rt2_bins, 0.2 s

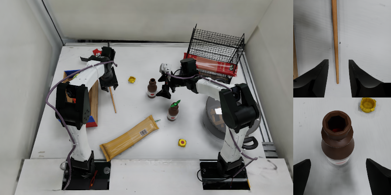R 393 -23 87, 15 90 -41, 99 -15 3, 82. L 399 228 66, 28 6 -96, 27 -96 2, 31. Camera -155 46 951, 49 -1 -87, 0 -100 1

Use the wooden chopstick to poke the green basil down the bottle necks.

0 128 128 128 128 128 128 16 128 129 128 128 127 129 167
